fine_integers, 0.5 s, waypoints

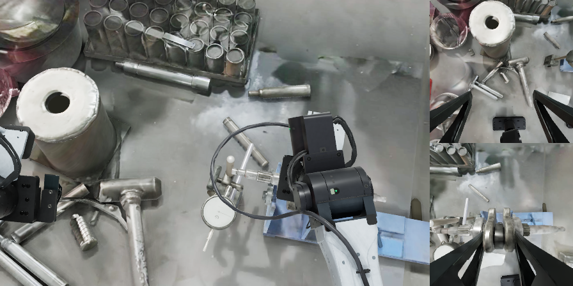R 352 -162 265, 42 -4 -91, -9 -100 1, 49. L 274 278 306, 45 -1 -89, 0 -100 1, 98. Camera 40 -41 1088, 40 4 -92, 11 -99 0
35154,-16234,26466,30403,-1372,6696,4906,27377,27759,30604,30461,89,7175,9815

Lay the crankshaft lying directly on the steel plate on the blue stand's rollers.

35061,-16056,25929,30507,-1333,6636,3330,27374,27753,30618,30458,87,7181,9820
